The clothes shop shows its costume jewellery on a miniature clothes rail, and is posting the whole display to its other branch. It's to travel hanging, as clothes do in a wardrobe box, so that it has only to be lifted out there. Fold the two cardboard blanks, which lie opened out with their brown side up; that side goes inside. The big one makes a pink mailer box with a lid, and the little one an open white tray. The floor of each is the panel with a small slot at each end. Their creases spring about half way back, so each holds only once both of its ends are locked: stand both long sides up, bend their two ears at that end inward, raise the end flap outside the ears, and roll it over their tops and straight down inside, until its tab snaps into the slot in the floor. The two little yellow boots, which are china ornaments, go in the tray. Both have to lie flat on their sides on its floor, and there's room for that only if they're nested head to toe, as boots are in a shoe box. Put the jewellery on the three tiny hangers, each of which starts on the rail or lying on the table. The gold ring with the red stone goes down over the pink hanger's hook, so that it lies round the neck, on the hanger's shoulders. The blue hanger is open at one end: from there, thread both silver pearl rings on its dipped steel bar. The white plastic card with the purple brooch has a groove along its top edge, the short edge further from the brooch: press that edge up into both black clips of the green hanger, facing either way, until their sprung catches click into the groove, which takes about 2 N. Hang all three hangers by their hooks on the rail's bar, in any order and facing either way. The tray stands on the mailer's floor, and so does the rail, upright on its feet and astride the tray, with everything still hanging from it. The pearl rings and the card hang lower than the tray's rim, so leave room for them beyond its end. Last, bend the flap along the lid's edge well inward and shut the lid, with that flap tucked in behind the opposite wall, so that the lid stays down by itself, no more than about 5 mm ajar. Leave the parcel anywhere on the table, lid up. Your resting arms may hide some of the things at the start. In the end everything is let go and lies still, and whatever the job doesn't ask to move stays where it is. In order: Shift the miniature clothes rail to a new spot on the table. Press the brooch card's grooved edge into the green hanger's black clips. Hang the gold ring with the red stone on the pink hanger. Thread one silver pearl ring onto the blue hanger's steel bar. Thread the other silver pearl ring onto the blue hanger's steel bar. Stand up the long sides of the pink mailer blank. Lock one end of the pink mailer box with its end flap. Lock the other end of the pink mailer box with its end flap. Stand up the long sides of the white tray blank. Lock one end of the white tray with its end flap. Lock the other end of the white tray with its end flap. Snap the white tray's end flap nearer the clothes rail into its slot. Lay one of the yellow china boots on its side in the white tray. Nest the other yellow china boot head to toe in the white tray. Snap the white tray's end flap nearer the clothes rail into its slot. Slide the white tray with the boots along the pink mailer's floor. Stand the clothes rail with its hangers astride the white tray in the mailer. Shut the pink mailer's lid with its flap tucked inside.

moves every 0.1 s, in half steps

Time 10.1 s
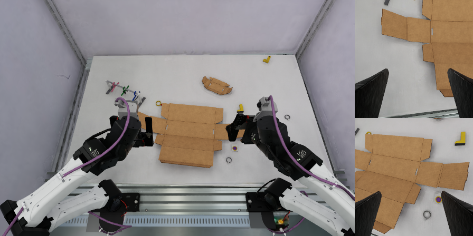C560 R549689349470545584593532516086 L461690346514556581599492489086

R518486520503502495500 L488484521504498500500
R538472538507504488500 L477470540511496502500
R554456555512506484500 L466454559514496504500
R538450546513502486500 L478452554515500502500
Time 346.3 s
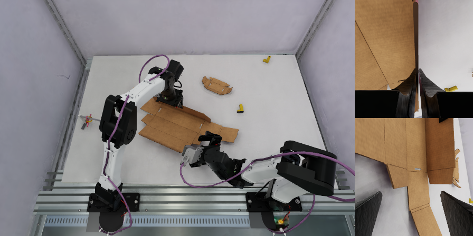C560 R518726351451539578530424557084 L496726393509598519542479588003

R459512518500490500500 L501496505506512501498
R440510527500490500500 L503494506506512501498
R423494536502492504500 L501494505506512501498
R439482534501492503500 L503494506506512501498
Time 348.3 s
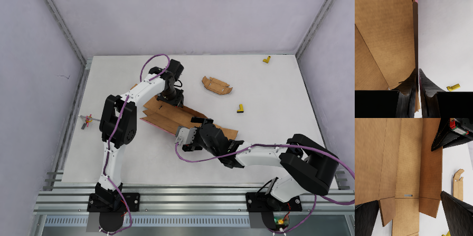C560 R509718362441544568530434569084 L496726394511597521547477585003

R496494502
R498494503
R498496503
R498496503
R498496503
R498496503
R498496503
R499496502
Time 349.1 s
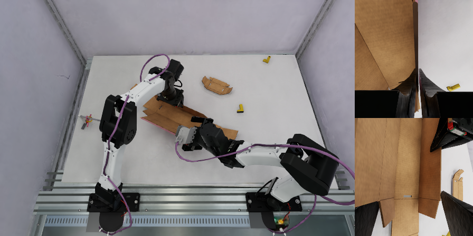C560 R508718363441543568531434569084 L496726394511597521547477585003

hold
hold
hold
hold
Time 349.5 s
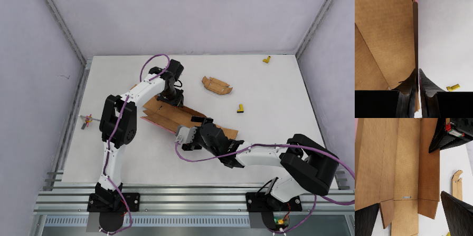C560 R508717363441542568532434568084 L496726394510597521546477586003

hold
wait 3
R507496520488502509500
R513488540477502519500
R520488553465500528500
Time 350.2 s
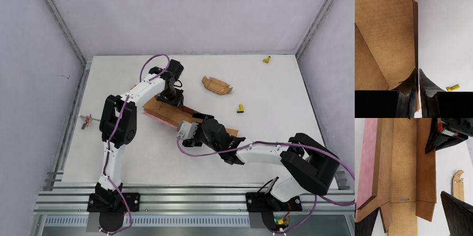C560 R508716365440542568535437570084 L496726394510597520546477586003

R524496551457498530500
R521512535451492529500
R517520526449488528500
R508524510459490518500
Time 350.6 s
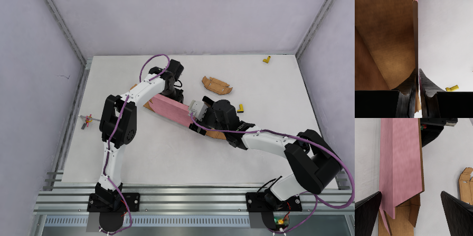C560 R513713375433542561545458579085 L496726394510597521545477586003

R504534505459492518500
R505540503458494520500
R506546506452494523500
R508548507452496523500
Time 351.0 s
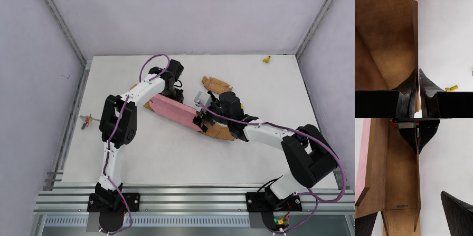C560 R513714378424543550547482587085 L496726394510597521545477586003

R507546504459496518500
R504544498469498510500
R502544492479500504500
R501544491485502498500
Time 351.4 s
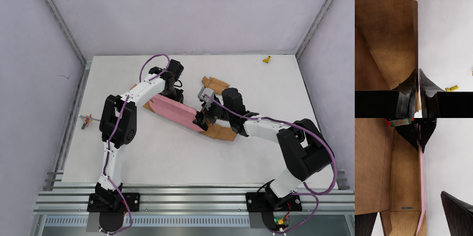C560 R513716378420542543546495589085 L496726395510597521545477586003

R502548489485502498500
R503548490486504496500
R506546490487504495500
R507546488487504495500
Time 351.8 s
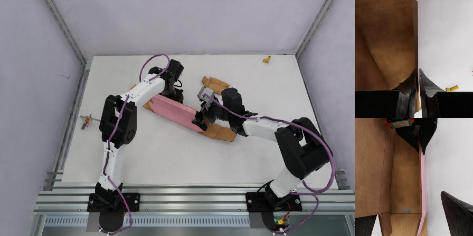C560 R512717379419541543545496589085 L496726395510597521545477586003

R509544489488504493500
R509544489488504493500
R509546489488504493500
R510544487488504493500
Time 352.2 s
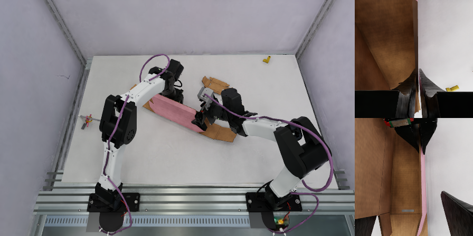C560 R512718379419541543546497589085 L496726395510597521546477586003

R510538487490502494500
R510530487492502493500
R509522489494500494500
R508518491494500494500
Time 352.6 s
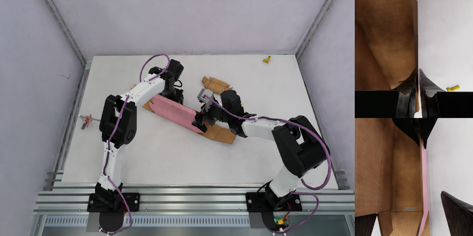C560 R512720378420543543547499588085 L496726394510597521547477585003

R505514491496498495500
R504512493496498495500
R504512493
R503510495
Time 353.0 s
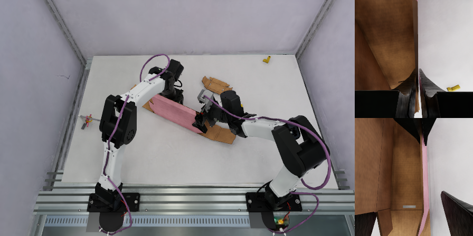C560 R513721378421544543547500588085 L496726394510597521547477585003

R502504497
hold
R500496500
R497494501
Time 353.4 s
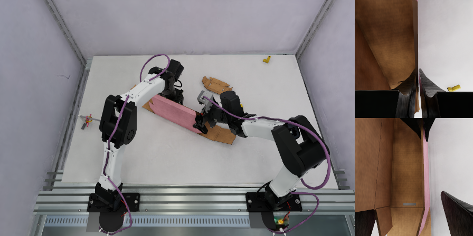C560 R513723377422546542547500588085 L496726394510597521547477585003

R496492502
R496492502
R498494503
R499494502
R498494503
R498494503
R494506499508500514500
R489518496511500525500
R489530496511500525500
R487526502507500523500
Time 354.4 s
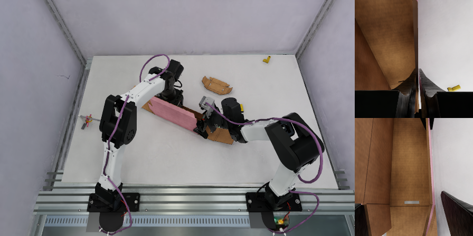C560 R514729375420543542547501588085 L496726394510598520546478586003

R482494510509500519500 L501498505
R482482515513500517500 L502498504
R487486514511500513500 L502498504
R487492514509502512500 L501498505
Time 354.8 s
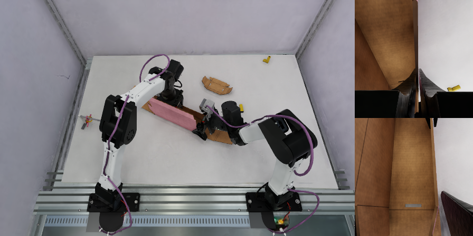C560 R513732375418539542546501589085 L496726394510598520546478586003

R489492510506502510500 L502498504
R492496509504502509500 L502498504
R493500508503502506500 L501498503
R494506506503502506500 L501498503
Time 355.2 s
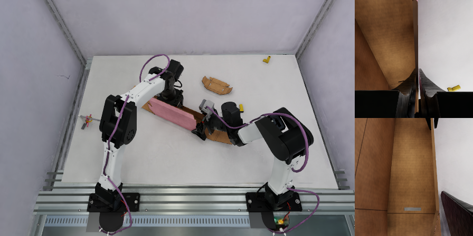C560 R512734376417537542545501589085 L496726394510598520546478586003

R496508507503504506500
R497504505503504506500
R497498505501504505500
R498498503
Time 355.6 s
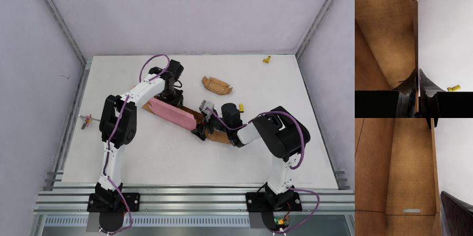C560 R511734376416535542545500589085 L495726394510598520546478586003

hold
hold
hold
hold
R499500502499502502488
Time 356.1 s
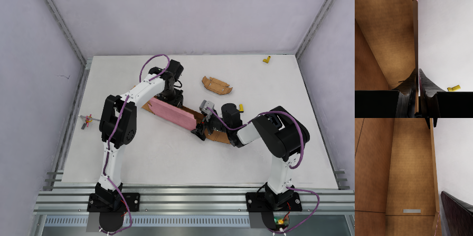C560 R511734376416535542546501589085 L495726394510598520546478586003

R499500502500502500488
R499500502500502500490
hold
hold
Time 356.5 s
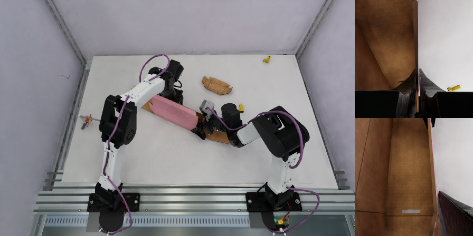C560 R511734376417534543547501589077 L495726394510598520546478586003

hold
R500500500500500500506
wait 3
L502500501500500500514
L502500501500500500512
L501500503500500500511
hold
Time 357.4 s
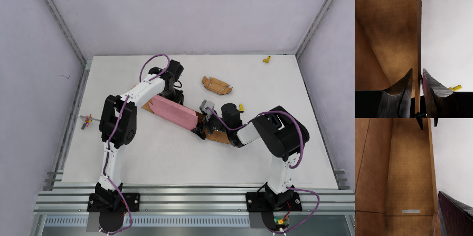C560 R511734376417534544547501588077 L495726393509598520547478585014

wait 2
L502478504
L502458504
L504436505
L506424506
L496430495505498496500
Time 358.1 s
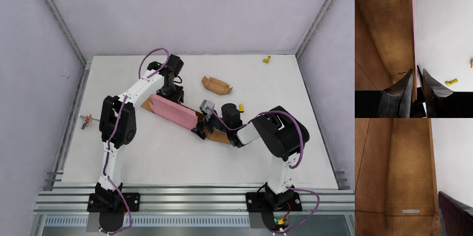C560 R512734377417534544547501588077 L496719394509598520547478585014

L484438484508498493500
L463448464517498491500
L447450455525496485500
L445454456531498483500
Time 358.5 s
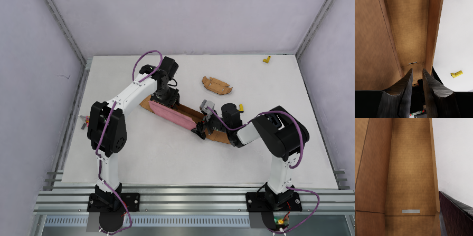C560 R512734377417534544547501588077 L491713386511597522547476585014

L452458472533498480500
L461474480528498484500
L465494473518498490500
L468506463511500493500
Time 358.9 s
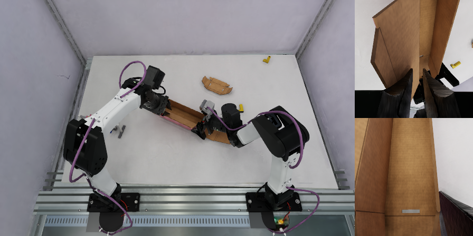C560 R512734377417534544547501588077 L483708377516593533544463582014

L468510456506500494500
L472486488505500496523
L477468516501500498523
L481454544498500499540
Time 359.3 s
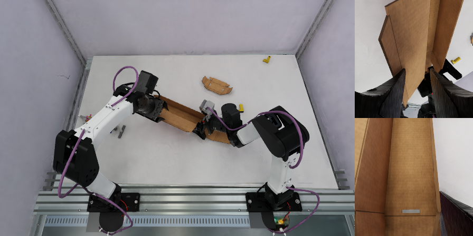C560 R511734377417534544547501588078 L479704373518591537543458580038

L484446555497500501525
L491464543497500501517
L495486525
L497506510
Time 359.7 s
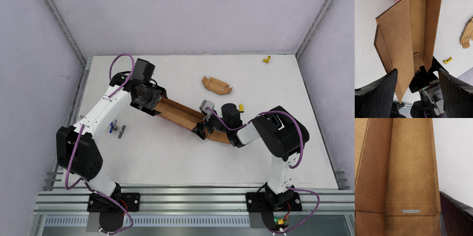C560 R511734377417534544547501588078 L478698378517591537544459580059

L498508511
L500504516
L502502517
L502502517
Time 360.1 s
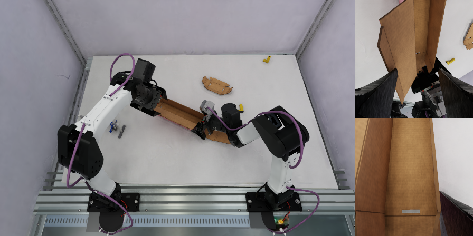C560 R511734377417534544547501588078 L478699378517592536544461581059

L501498514
L501496510
L501494505
L502496504
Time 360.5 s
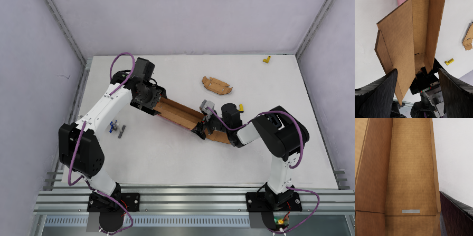C560 R511734377417534544547501588078 L477699379517592535544461581059

L502496504
L502496504
L502496504
L502498504
L501498503
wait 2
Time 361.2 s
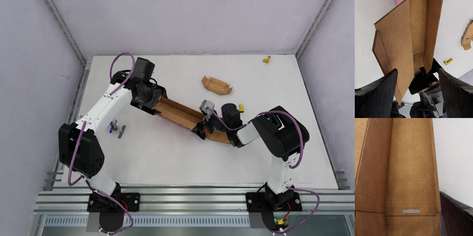C560 R511734377417534544547501588078 L478699379518592536543460581059

hold
hold
hold
L480518530490496517514
L461536563481492533514
